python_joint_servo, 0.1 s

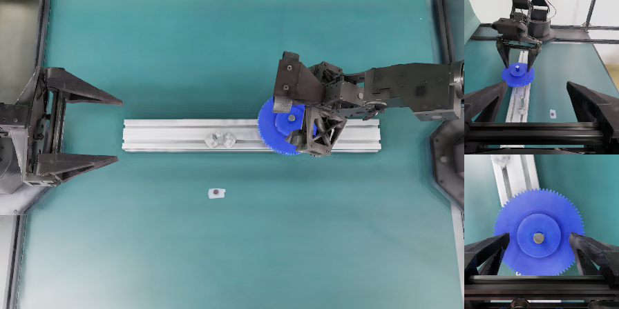R joints -9 1 40 -2 24 2, 72 -93 76, 10 45 -89, 98 -19 1, 73. L joints 0 -51 66 -1 0 1, -5 174 273, 0 -97 -23, -100 0 2, 73. Camera -157 -10 783, 22 4 -97, 0 -100 -4
right.servo_j([-0.156, 0.018, 0.694, -0.035, 0.422, 0.043])
right.gripper.move(0.073)
left.servo_j([-0.008, -0.899, 1.153, -0.016, 0.001, 0.021])
left.gripper.move(0.073)

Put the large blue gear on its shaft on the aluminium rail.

right.servo_j([-0.157, -0.136, 0.687, -0.018, 0.515, 0.025])
right.gripper.move(0.074)
